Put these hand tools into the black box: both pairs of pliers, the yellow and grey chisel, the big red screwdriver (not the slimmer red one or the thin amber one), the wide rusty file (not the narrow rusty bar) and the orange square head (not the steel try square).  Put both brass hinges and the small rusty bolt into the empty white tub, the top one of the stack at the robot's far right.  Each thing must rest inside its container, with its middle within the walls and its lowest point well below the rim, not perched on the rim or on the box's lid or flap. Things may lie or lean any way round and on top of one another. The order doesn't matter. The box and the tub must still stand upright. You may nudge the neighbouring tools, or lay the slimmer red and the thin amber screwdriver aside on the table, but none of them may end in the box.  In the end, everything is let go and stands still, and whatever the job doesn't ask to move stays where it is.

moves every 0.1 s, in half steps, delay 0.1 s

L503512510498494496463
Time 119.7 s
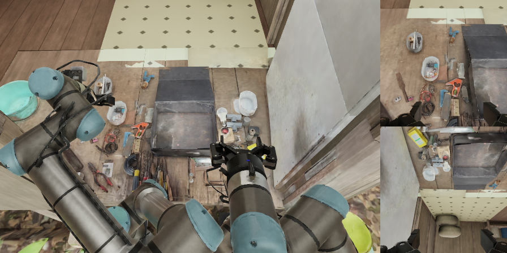C558 R527632325510550586400505508087 L411669381501588548600499500087

L509526521494486494463
L519560547487468485463
L527590570481452479490
L535624595474434472474
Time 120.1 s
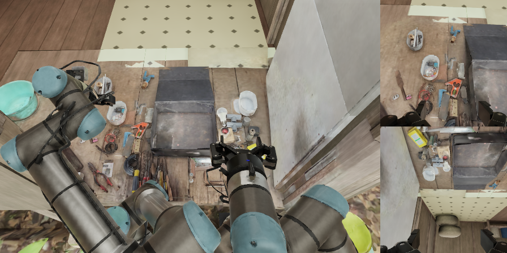C558 R527632325510550586400505508087 L412672383501589546600496506069

L540648611468420468489
L542666619466408466500
L541678623464402467500
L535688621462394469500
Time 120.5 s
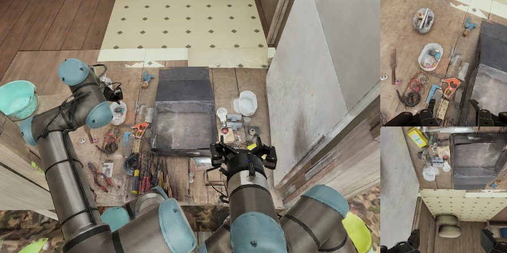C558 R527632325510550586400505508087 L417690397500594533589485542050

L530694616462390473500
L516696605462388477500
L505700595461386481500
L496708580463392487500
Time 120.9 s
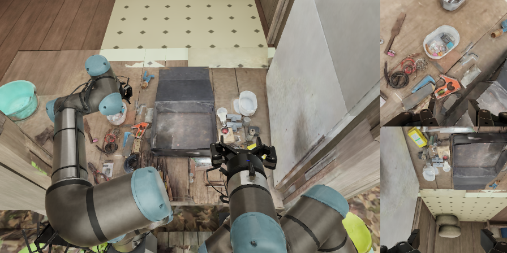C558 R527632325510550586400505508087 L420710409500598519564485575050

L491714570465400491500
L490710551472420494500
L491704537478440496500
L494668524486462499500
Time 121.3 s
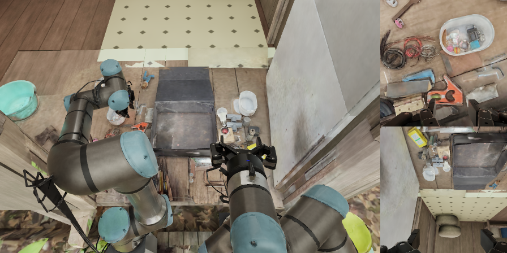C558 R527632325510550586400505508087 L419735418500600505527495596050

L497638512492478499500
L498592504496488500500
L500558502498494500500
L500532500
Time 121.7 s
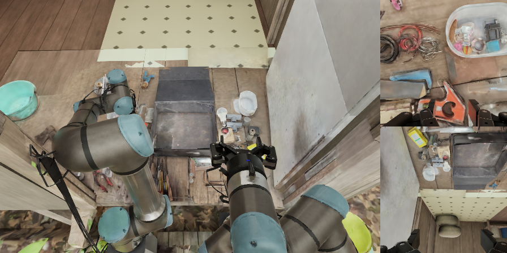C558 R527632325510550586400505508087 L418752420500600500515500599050

L500516500
L500508500
L500506500
hold
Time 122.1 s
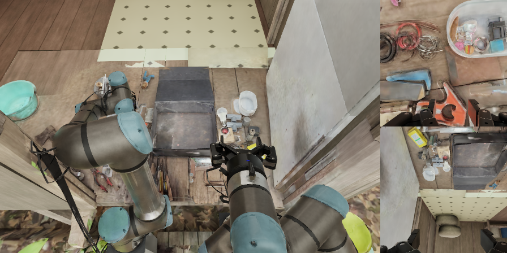C558 R527632325510550586400505508087 L418755421500600500514500599050

hold
hold
hold
hold
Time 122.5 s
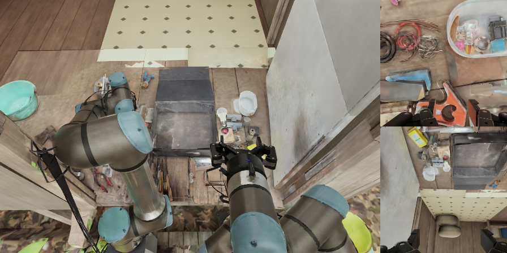C558 R527632325510550586400505508087 L418756420500600500514500599050

hold
L500510500
L498520502
L498542504
L496562506
L498568506
L498568504
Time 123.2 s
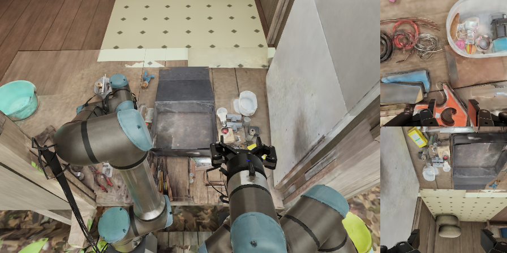C558 R527632325510550586400505508087 L418760421500600500514500599050

L498558502
L498546502
L498538500
L498530500
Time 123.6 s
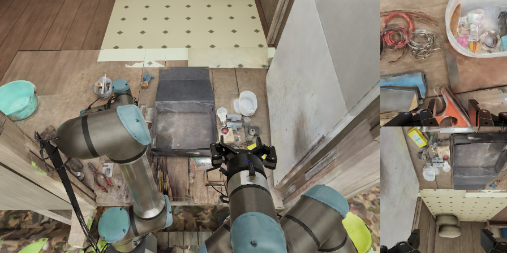C558 R527632325510550586400505508087 L418767421500600500514500599050

L498522500
L498514500
L500508500
hold
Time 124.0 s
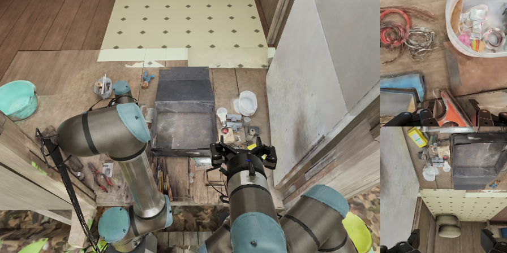C558 R527632325510550586400505508087 L418770421500600500514500599050

hold
hold
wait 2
L500498500500500500460
L500498500500500500460
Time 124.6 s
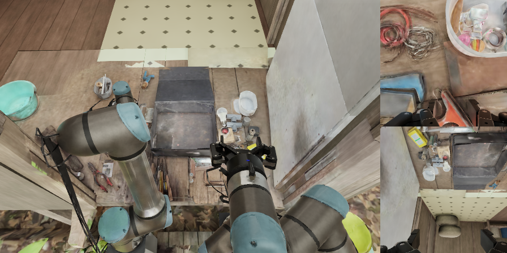C558 R527632325510550586400505508087 L418770421500600500514500599050

L500498500500500500460
hold
L500498500500500500461
L500498500500500500461
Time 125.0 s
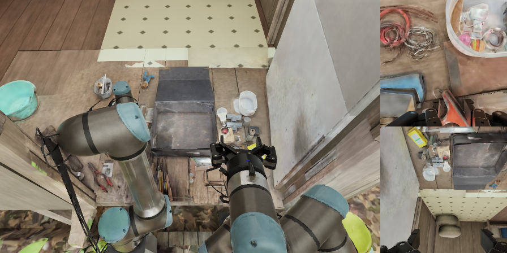C558 R527632325510550586400505508087 L418770421500600500514500599039

L500500500500500500461
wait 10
L500488500
L500474500
L500440500
L500406500
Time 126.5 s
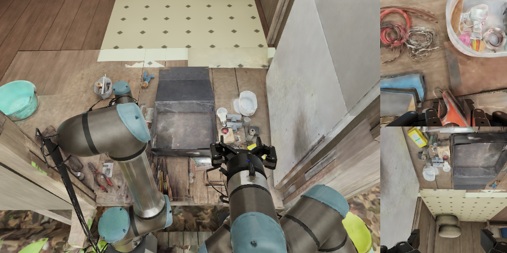C558 R527632325510550586400505508087 L418769421500600500514500599039

L500364500
L500330500
L534324500500496500490
L568328501500494500490
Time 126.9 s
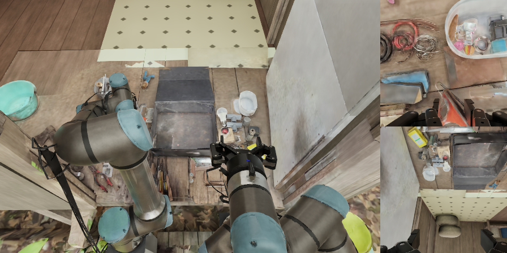C558 R527632325510550586400505508087 L418755421500600500514500599039

L620372503500490500490
L660414503500486500490
L690450506500484500490
L708474507500484500490
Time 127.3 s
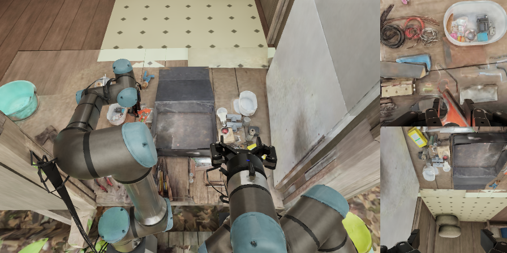C558 R527632325510550586400505508087 L433738422500600500510500600039

L718486508500482500490
L722494506500482500490
L724498506500482500490
L724500506500482500490
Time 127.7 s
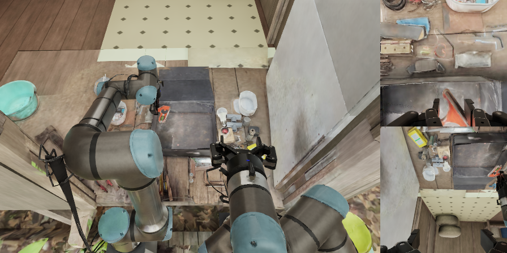C558 R527632325510550586400505508087 L458736423500600500503500600039

L724502506500482500490
L724502506500482500490
L710532505500484500490
L696562504498484500490
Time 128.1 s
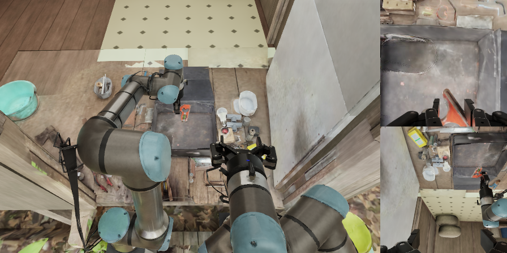C558 R527632325510550586400505508087 L482736424500600500496500600039

L644602502498490500490
L596634501500492500490
L556642500
L528642498
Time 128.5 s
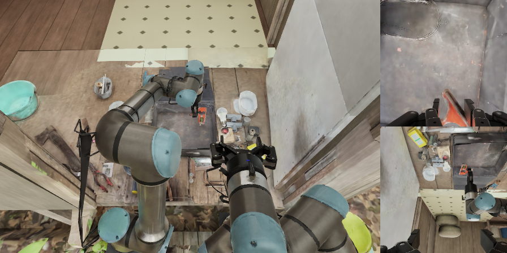C558 R527632325510550586400505508087 L501746425500600500491500600039

L512624495
L506604496
L502580496
L500560496
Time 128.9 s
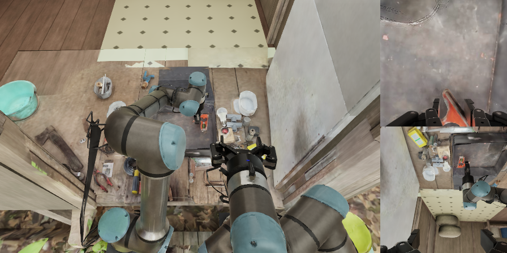C558 R527632325510550586400505508087 L503761425500600501490500600039

L500540496
L500524498
L500514498
L500508498
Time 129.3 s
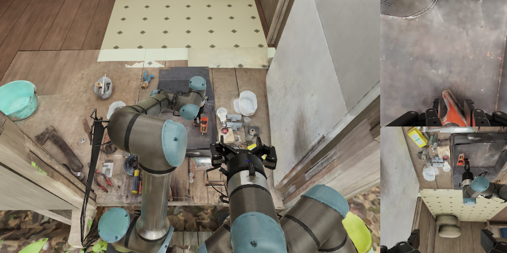C558 R527632325510550586400505508087 L503767425500600501490499600039

L500506498
L500504498
L500504498
hold
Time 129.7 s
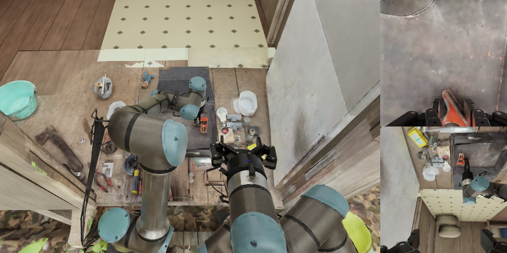C558 R527632325510550586400505508087 L503767425500600500490500600039

hold
hold
hold
L500498500500500500514
L500498500500500500511
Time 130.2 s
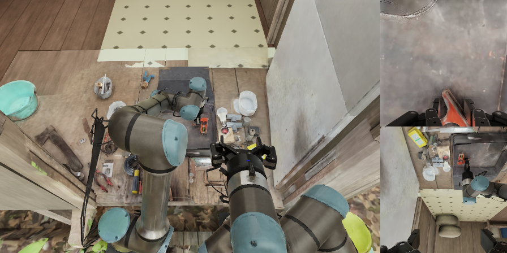C558 R527632325510550586400505508087 L503768425500600500490500600039

L500482500500500500511
L500468500500500500511
L500424500500500500511
L500386502
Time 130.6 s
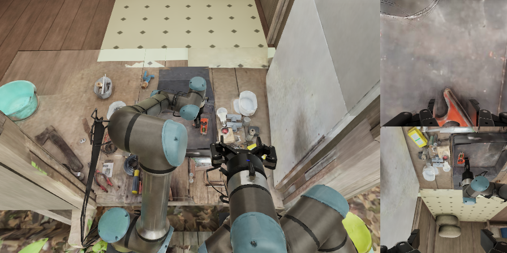C558 R527632325510550586400505508087 L503767424500600500490500600051

L480352495500512500500
L461330485500524500500
L414350464500552500500
L375378447500576500500
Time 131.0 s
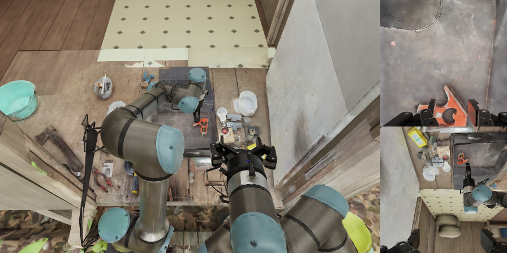C558 R527632325510550586400505508087 L500749423500600500496500600050

L340418432500596500500
L319454419500608500500
L308476414500614500500
L304488412500618500500
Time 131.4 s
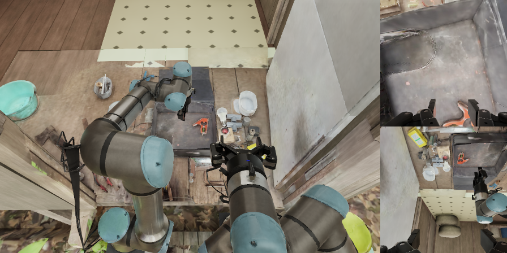C558 R527632325510550586400505508087 L481739415500600499536501593050

L302494412500620500500
L300498409500622500500
L300498409500622500500
L300500409500622500500
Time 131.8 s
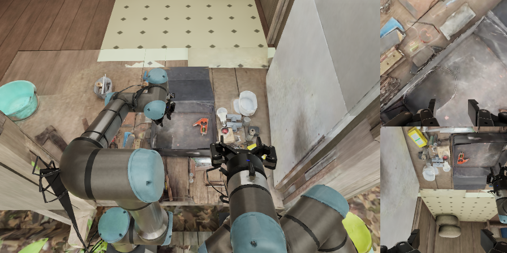C558 R527632325510550586400505508087 L460739406500600499572501569050

L302512410500620500500
L302524410500620498500
L337562426500600498500
L370594441500580498500
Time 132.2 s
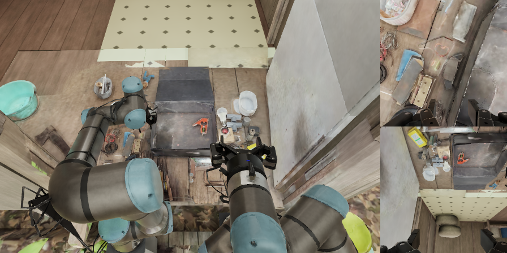C558 R527632325510550586400505508087 L437740396500600499596500528050

L413602460502554500500
L450596474502532500500
L473570486502516500500
L486544493500508500500
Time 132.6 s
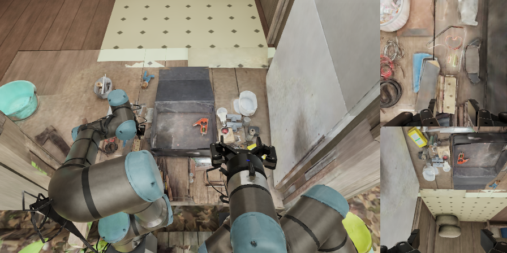C558 R527632325510550586400505508087 L424751390500600500600500501050

L494524496
L498512498
L498506500
hold
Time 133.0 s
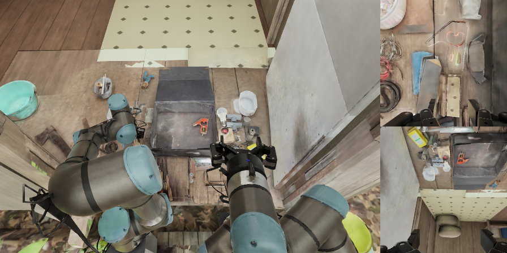C558 R527632325510550586400505508087 L423755390500600500600500499050

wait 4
L500510496
L503520492500502500500
L503542488
L503562484500506500500
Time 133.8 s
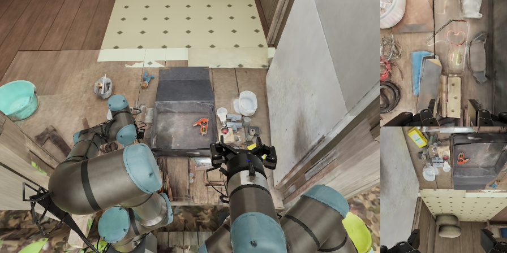C558 R527632325510550586400505508087 L423756389500600500600500499050

L503568486
L501568488
L501556492
L500546496
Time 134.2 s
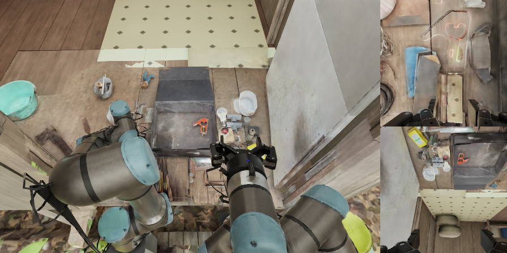C558 R528632325510550586400505508087 L423764388500600500600500497050

L500536498
L500530498
L500520500
L500514500
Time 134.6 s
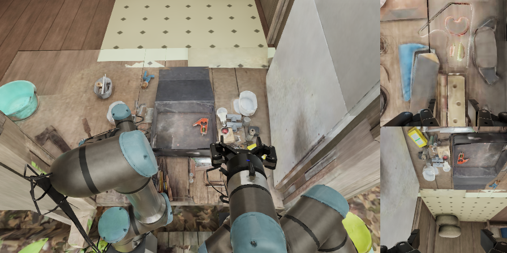C558 R528632325510550586400505508087 L423769387500600500600500496050

L500508500
hold
hold
hold
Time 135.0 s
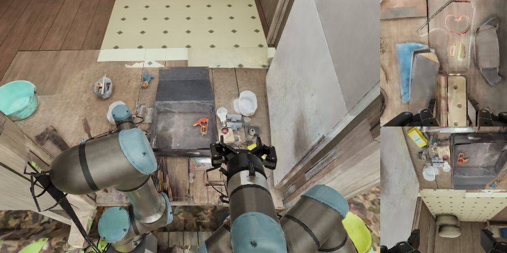C558 R528632325510550586400505508087 L423770387500600500600500496050

hold
L502500500500500500460
L502500500500500500460
L502500500500500500460
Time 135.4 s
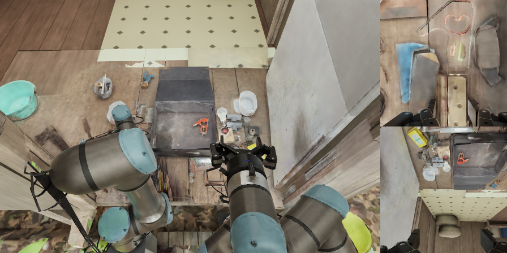C558 R528632325510550586400505508087 L423770387500600500600500496050

L502500500
L500494496500500498460
L500494496500500498460
L500494496500500498460
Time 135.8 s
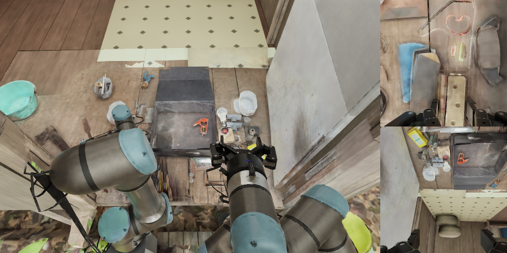C558 R528632325510550586400505508087 L423770387500600500600500496043

L498496498
hold
hold
hold
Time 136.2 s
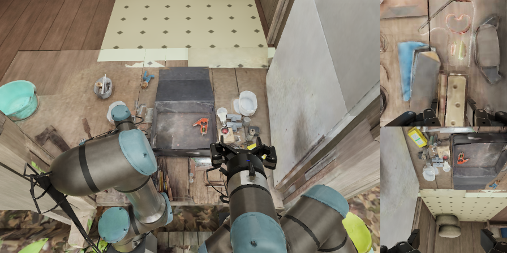C558 R528632325510550586400505508087 L423769387500600500600500496043

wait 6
L503500508500498500490
L507500519
L512500529500494500490
L516500535500492500490
L524500530500492500490
L528500522500490500490
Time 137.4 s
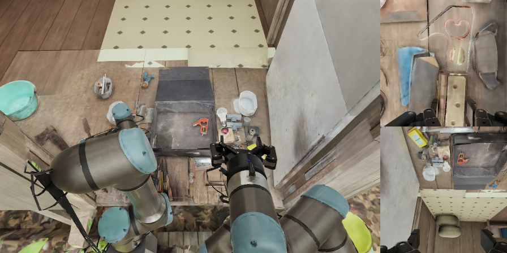C558 R528632325510550586400505508087 L424769389500600500600500498043

L523500514500492500490
L517500509
L510500505
L506500504
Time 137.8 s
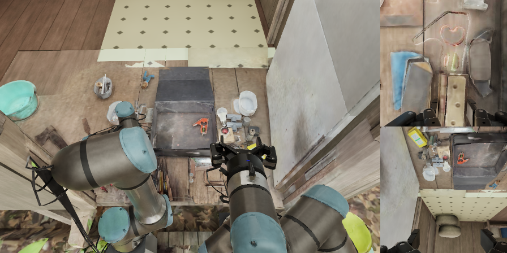C558 R528632325510550586400505508087 L427769391500600500600500502043

hold
hold
hold
hold
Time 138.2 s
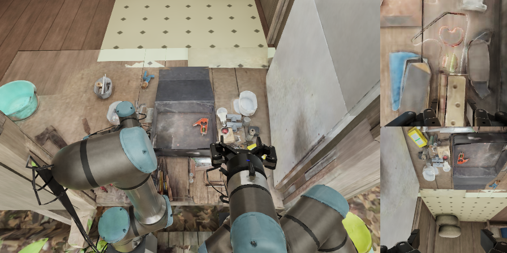C558 R528632325510550586400505508087 L428769392500600500600500502043

hold
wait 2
L498500498500502500514
L498502498500502500506
L500506500500504500506
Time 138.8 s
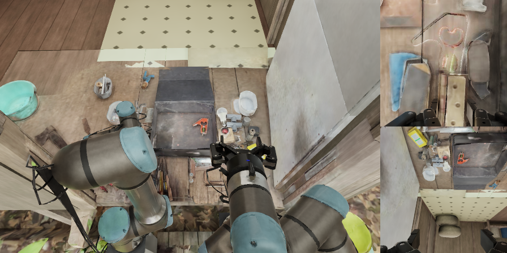C558 R528632325510550586400505508087 L428769392500600500600500502043

L500510500500506500506
L500510500500504500505
L500510498
L500506498
